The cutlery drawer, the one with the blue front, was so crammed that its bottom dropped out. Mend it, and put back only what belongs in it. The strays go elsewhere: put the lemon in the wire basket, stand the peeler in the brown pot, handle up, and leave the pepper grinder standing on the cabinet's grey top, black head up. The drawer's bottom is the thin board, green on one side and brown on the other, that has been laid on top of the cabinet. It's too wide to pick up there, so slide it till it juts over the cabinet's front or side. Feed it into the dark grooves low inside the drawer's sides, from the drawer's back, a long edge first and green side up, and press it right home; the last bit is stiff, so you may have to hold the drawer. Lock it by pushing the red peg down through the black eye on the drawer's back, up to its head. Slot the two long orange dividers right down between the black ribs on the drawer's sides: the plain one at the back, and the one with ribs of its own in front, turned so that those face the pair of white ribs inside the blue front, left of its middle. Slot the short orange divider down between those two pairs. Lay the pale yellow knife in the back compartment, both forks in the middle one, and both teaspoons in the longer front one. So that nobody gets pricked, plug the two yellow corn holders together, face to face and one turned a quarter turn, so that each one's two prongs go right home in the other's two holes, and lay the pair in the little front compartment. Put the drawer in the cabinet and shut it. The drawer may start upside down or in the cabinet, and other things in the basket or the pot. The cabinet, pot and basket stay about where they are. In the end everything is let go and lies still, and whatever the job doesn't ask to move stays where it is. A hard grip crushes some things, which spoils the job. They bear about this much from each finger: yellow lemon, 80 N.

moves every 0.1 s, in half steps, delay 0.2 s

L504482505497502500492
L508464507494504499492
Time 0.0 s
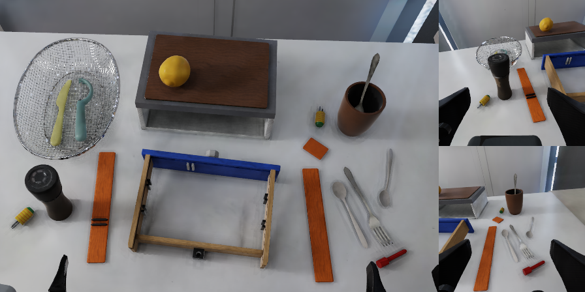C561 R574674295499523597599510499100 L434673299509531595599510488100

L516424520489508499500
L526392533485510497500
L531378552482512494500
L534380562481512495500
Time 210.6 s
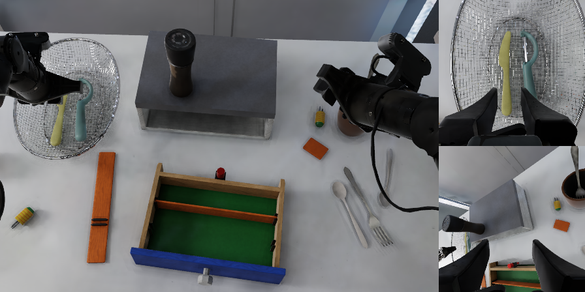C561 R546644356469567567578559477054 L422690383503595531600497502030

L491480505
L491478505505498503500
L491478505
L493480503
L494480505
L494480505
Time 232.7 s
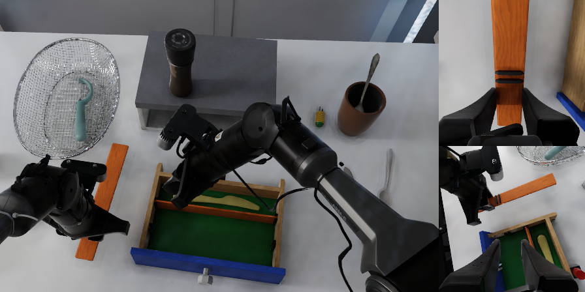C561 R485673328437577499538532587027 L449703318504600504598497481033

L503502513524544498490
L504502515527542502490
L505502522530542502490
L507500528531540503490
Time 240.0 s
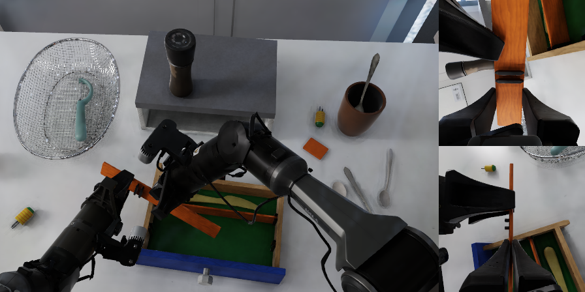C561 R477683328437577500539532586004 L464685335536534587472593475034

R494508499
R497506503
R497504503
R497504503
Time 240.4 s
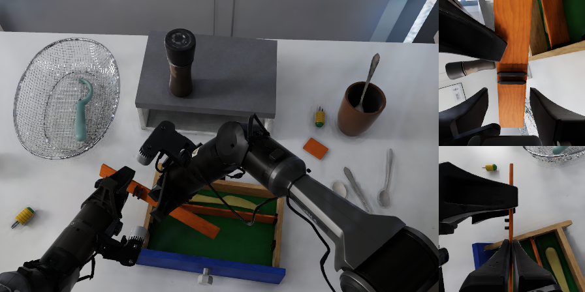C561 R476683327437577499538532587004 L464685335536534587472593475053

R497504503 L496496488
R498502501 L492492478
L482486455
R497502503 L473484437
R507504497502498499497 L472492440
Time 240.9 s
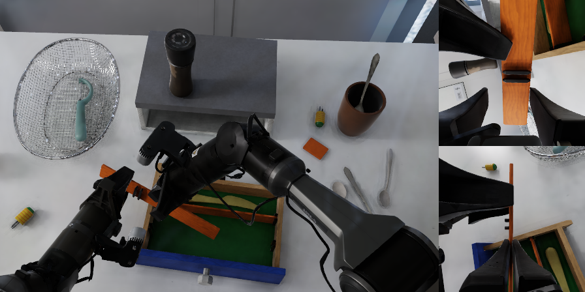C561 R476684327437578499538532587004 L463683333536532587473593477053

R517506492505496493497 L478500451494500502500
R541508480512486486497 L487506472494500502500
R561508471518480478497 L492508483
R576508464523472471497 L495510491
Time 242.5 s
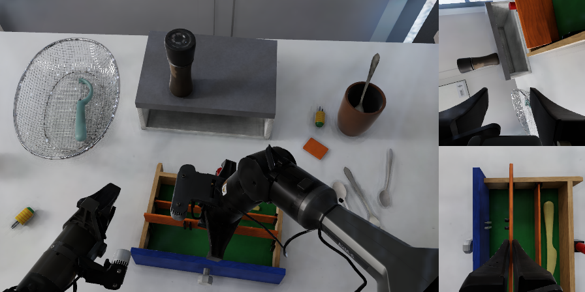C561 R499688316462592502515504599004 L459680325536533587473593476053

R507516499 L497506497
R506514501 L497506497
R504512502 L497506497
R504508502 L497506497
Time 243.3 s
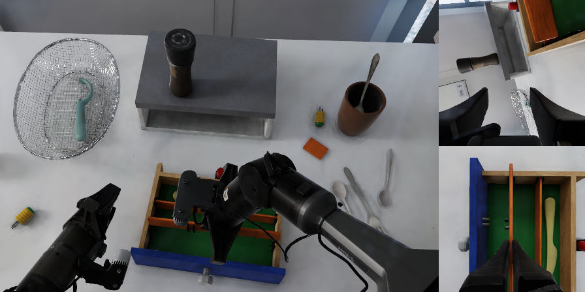C561 R500690316463593504514502599004 L459680324536533587473593476053

R504506499
R503504500
R503504500
R503504500
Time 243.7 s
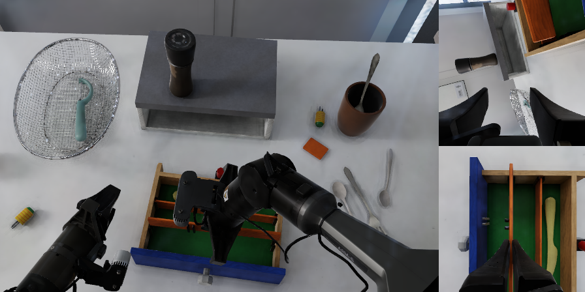C561 R500690316463593504514502599004 L459681324536534587472593475053

R503504500
R503504500
R503504500
hold
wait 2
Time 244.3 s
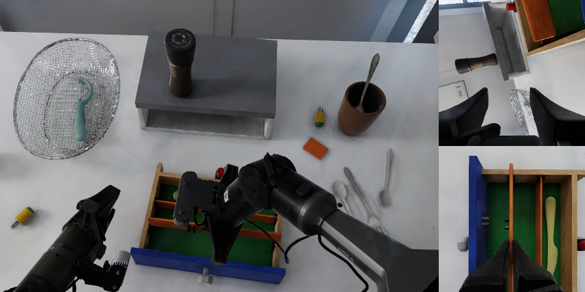C561 R500691316463593504515502599004 L459681324536534587472593475053

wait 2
R498498501
R498500501
R497504503
R494506502500500497497
R494506502
R495508504
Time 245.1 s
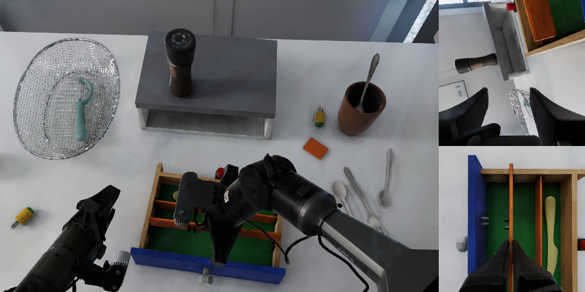C561 R500691316463593504515501599004 L459681324536534587472593475053

R495506504
R497506505
R497506505
R497506505
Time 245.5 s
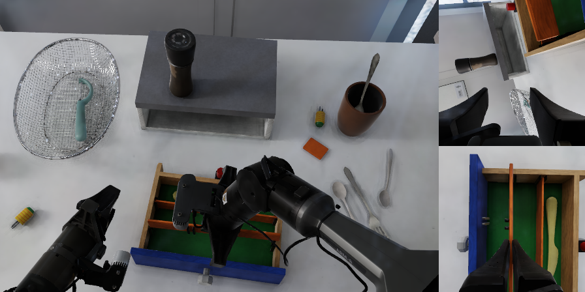C561 R500691315464593504513501599004 L459681324536534587472593475053

R495506507
R495506507
R497504505
R497504505
R497504505
R497504505
R497504505
R497504505
R497502503
R498502501
hold
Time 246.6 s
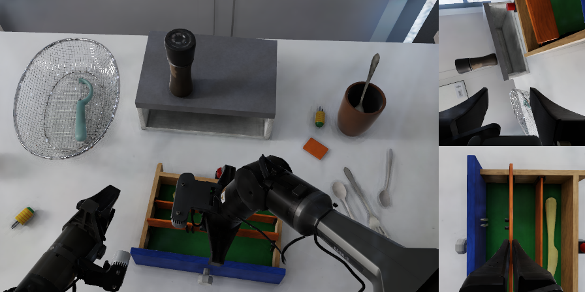C561 R499692316464593504514501599004 L459681324536534587472593475053

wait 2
R502502499
R502504499
R502508499
R503512500
R503514500
R504518499
R505520496
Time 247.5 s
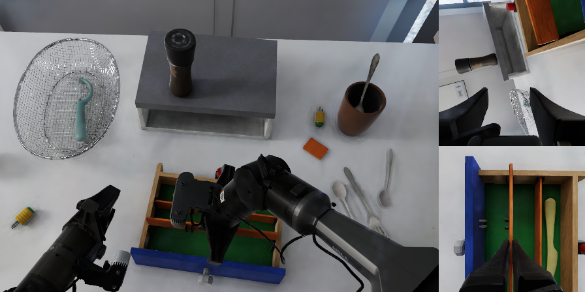C561 R499692316464593505515501599004 L459681324536534587472593475053

R505520496
R500500500500500500497
hold
hold
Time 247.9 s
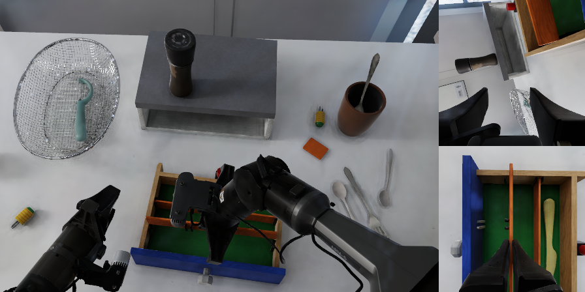C561 R499693317464593506515500599004 L459681324536534587472593475053

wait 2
R500500497
R503500495
R505498493496500498497
R505498493
R504498492
R505498493
R505498493
R503498495
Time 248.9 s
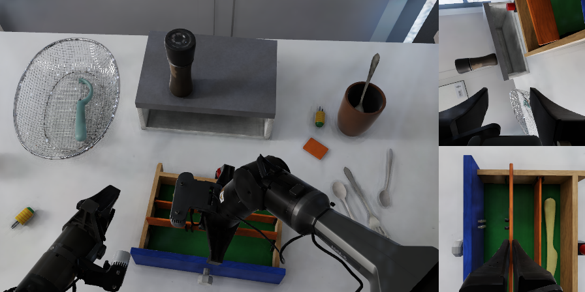C561 R499693317464593505515500599004 L459681324536534587472593475053

R503498495
R503498495
R503498495
R503498495
R503498495
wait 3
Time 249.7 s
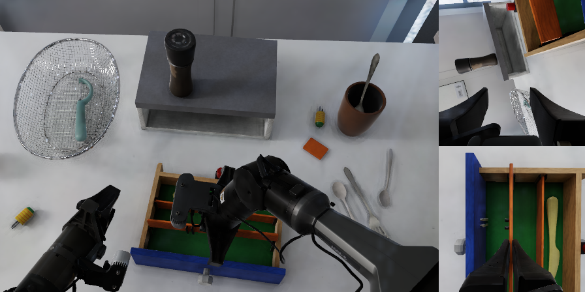C561 R499693316465593504514502599004 L459681324536534587472593475053

hold
R502500499
R502502499
R503504497
R503506497
R502508499
R498508501
R500510503
R498510501
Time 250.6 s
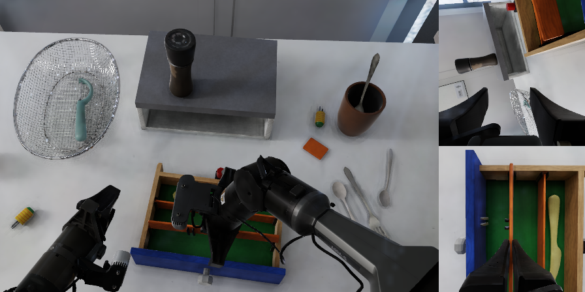C561 R500694316465594503515502599004 L459681324536534587472593475053

R498512501
R498512501
R498512501
R498512501
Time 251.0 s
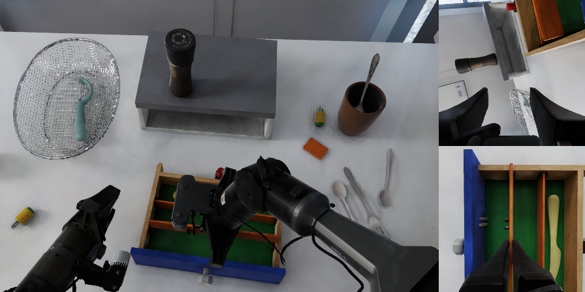C561 R500694316465594504515501599004 L459681324536534587472593475053

R498510501
R498510501
R498510501
R498510501
R498510501
R497510500
R498508501
hold
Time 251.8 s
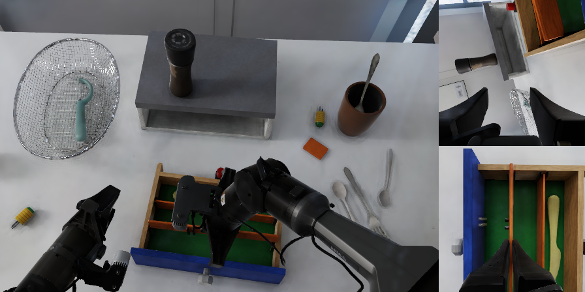C561 R500695316465593504514501599004 L459681324536534587472593475053

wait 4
R497500500
R493502501
R491502502
R491504502
R491502502501500502497
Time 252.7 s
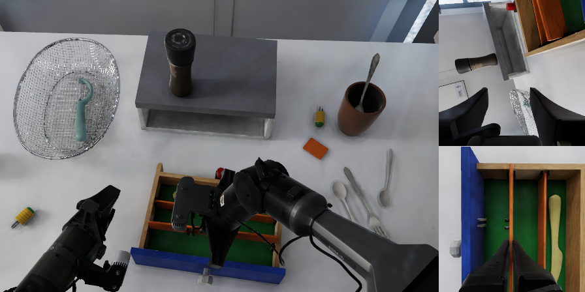C561 R499696316465593504515501599004 L459681324536534587472593475053

R493504501502498506497
R496506501502500509497
R497510500503500510497
R498510501503500510497
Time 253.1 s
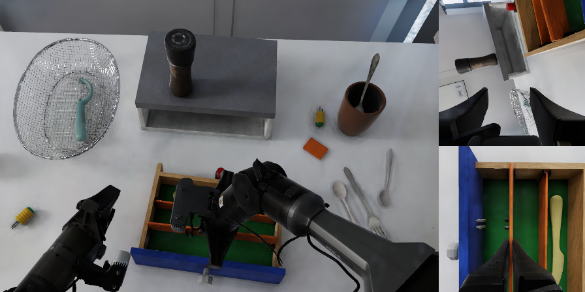C561 R499698316464593504514502599004 L459681324536534587472593475053

R498506501502500506497
R500504500501500504497
R500508500
R500508500501500504497
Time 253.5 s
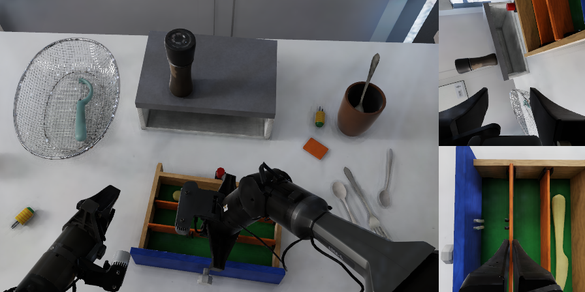C561 R499700316460592505515501599004 L459681324536534587472593475053

R500510500
R500514500
R500514500
R500516500
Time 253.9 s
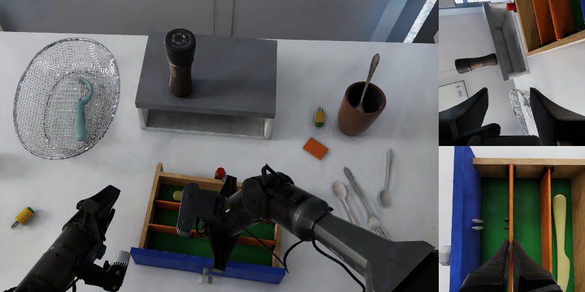C561 R499701316459591505515501599004 L459681324536534587472593475053

R500516500
R500514500
R500510500
R502510499
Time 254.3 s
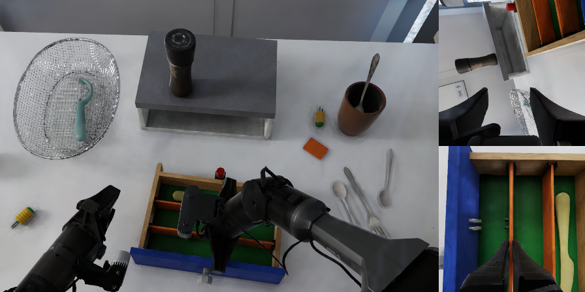C561 R499704316458591505514501599004 L459681324536534587472593475053

R502510499
R500500500
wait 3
R500502500500500500514
R500502500500500500511
R500500500500500500507
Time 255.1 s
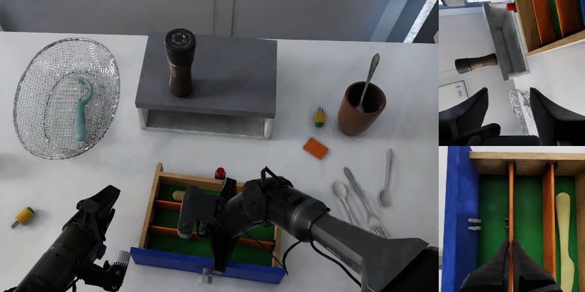C561 R499704316458591505514501599006 L459681324536534587472593475053

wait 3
R503484497
R507468497
R517438496
R530410499500502500500
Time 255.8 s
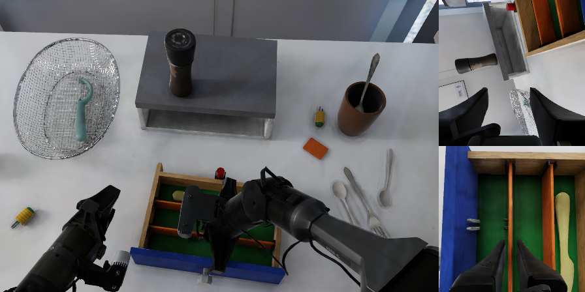C561 R499704316458591506515501599015 L459681324536534587472593475053

R551410506500510497500
R564422510499518496500
R580452513498526494500
R588474517497530493500
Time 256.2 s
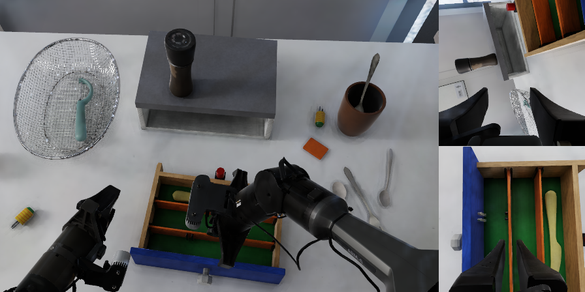C561 R504693316458591506518502598015 L459681324536534587472593475053

R581488512495526494500
R583498511494528492500
R586500511495530494500
R586500511497530493500
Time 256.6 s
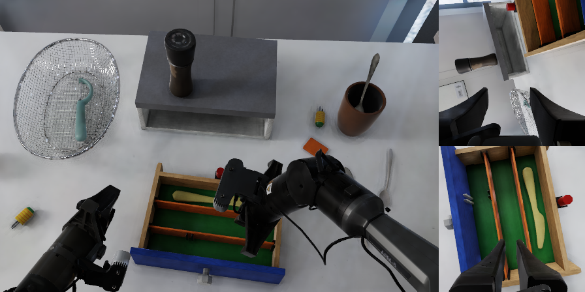C561 R516689319462592510534503594015 L459681324536534587472593475053

R588500511497530493500
R590500513497530493500
R587500512497530493500
R588500514497530493500
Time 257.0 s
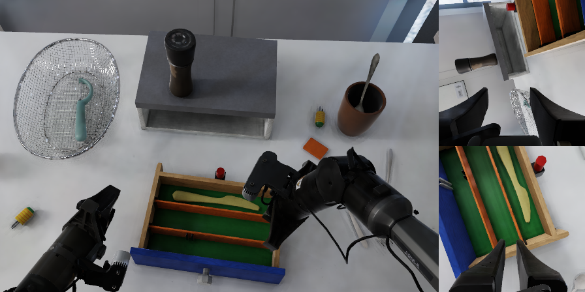C561 R529690322467593514550505586015 L459681324536534587472593475053

R590502513495532491500
R586502511494530492500
R589502508494532492510
R590502510494532492510
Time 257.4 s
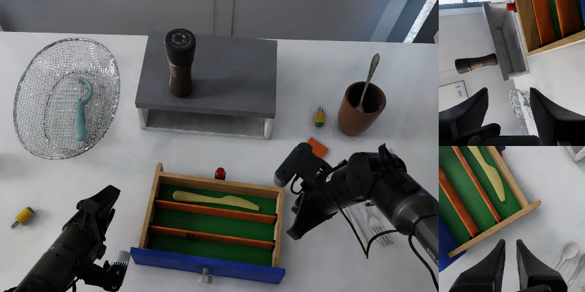C561 R542691325473595517565505576015 L459681324536534587472593475053

R586502508494530492505
R587502507494530492500
R589504508494532492500
R587504510494530492500
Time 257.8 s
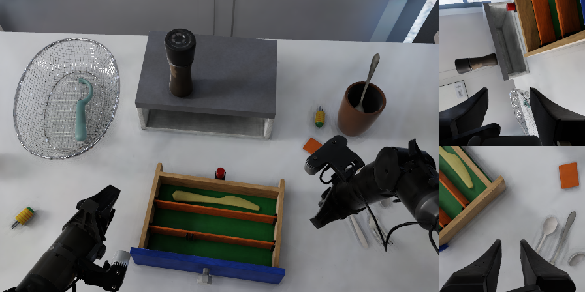C561 R555692328479596519578504562024 L459681324536534587472593475053

R577504510494528492500
R567502510495522494500
R556500509495518494500
R546500507496514495500
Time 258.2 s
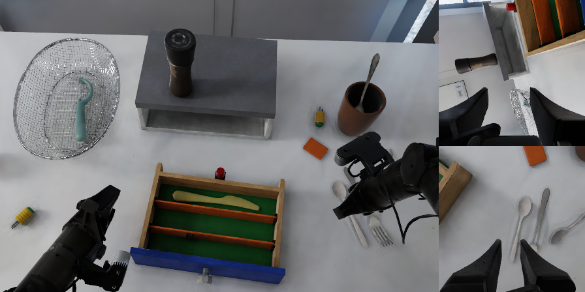C561 R568693330486597520588503548024 L459681324536534587472593475053

R538500506496512495500
R532500505496510495500
R527498504496508495500
R525498503497508497500
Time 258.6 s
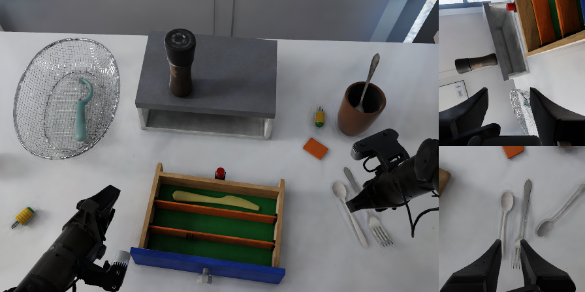C561 R574693331489597520592502540024 L459681324536534587472593475053

R524498501497508497500
R525498503497508497500
R522498502497506497500
R517498502
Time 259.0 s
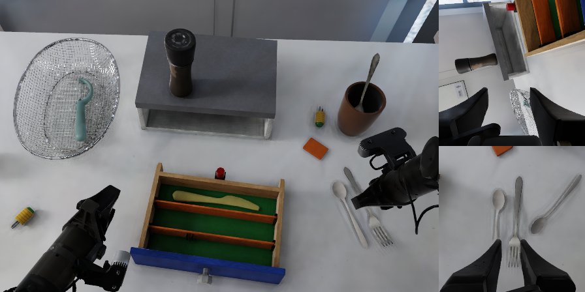C561 R577693332491598519593502536024 L459681324536534587472593475053

R510496500
R507496499
R507496499
R507496499
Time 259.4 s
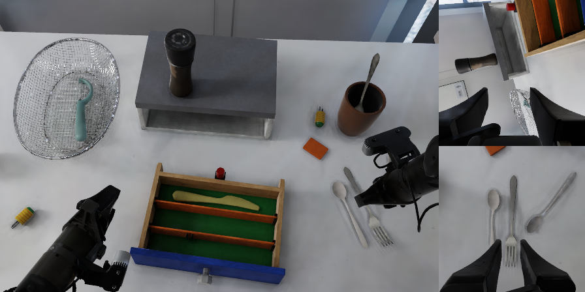C561 R579694332491598519594502534024 L459681324536534587472593475053

R507496499
R506498498
R507498499
R506498498
R504498499
R504498499
R504498499
R504498499
R504498499
R504498499
hold
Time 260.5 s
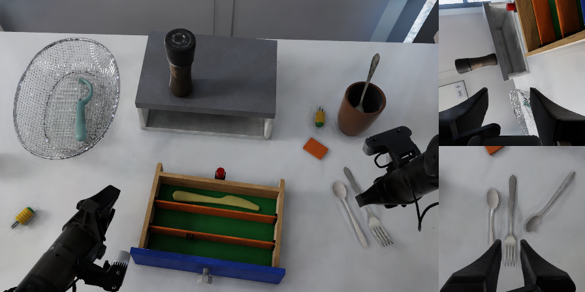C561 R579693332492598519594501534024 L459681324536534587472593475053

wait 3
R498512501
R498522504
R496548508500502500500
R493570511502504499500
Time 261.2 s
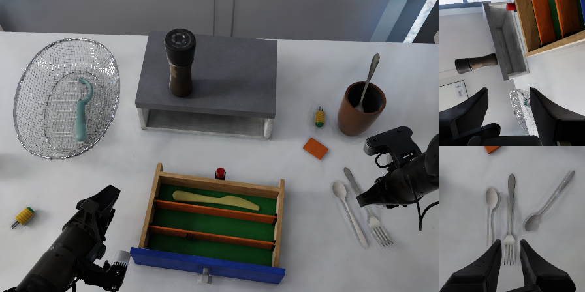C561 R580694332492598518594501534024 L459681324536534587472593475053

R490584510
R490586510501504502500
R489570509
R491556508
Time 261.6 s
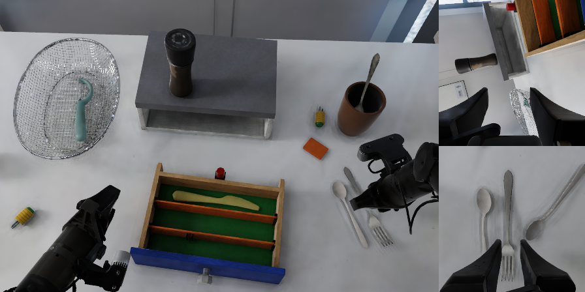C561 R580704334494598518595500532024 L459681324536534587472593475053

R491536505
R491526502
R492514499
R490510498
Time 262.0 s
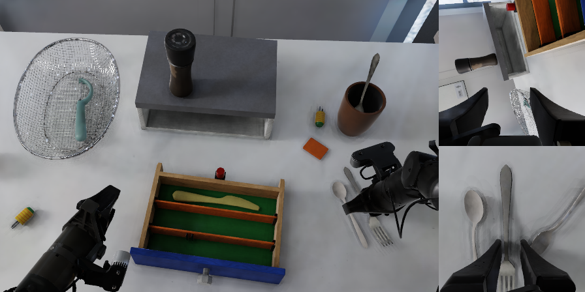C561 R580712335494598518595500530024 L459681324536534587472593475053

R490506498
R489506496
R490506498501500502477
R492506496501500502477
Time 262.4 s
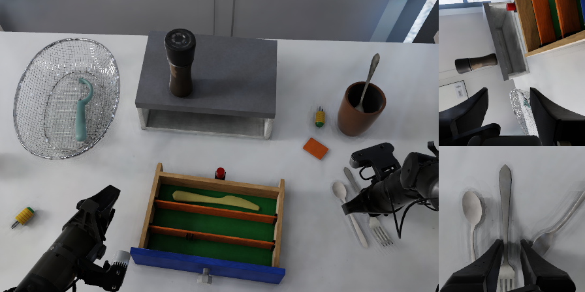C561 R580713335494598518595500530024 L459681324536534587472593475053

R492506496500500500490
R491506495500500500495
R492506496500500500496
R493506495501500502495
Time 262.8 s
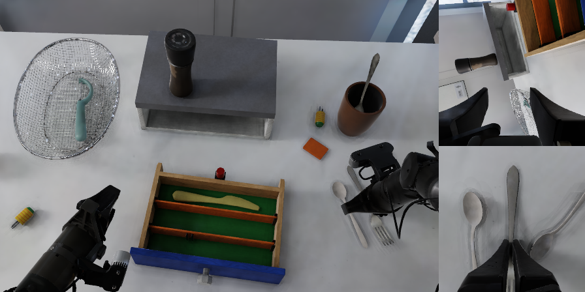C561 R580713336494598519595500530006 L459681324536534587472593475053

R493494495
R493480495
R487454493500496500496
R482426494500494500496
R461422493501484502496
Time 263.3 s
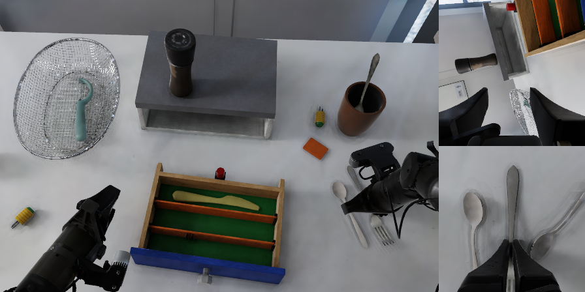C561 R579712335494598518595500530006 L459681324536534587472593475053

R443428492503476500496
R422450489503468500496
R412464486503464500496
R420474487503466500496
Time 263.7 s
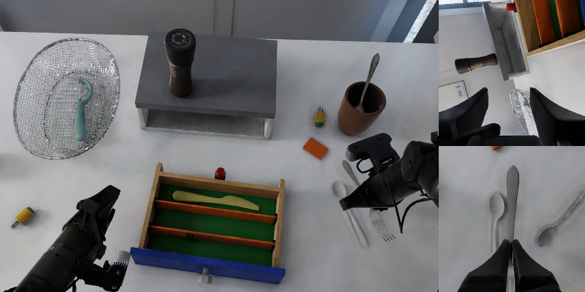C561 R574702334492598517593502537006 L459681324536534587472593475053

R420478487503466500496
R416478488504464499496
R420478490506466501496
R417476489506464501496
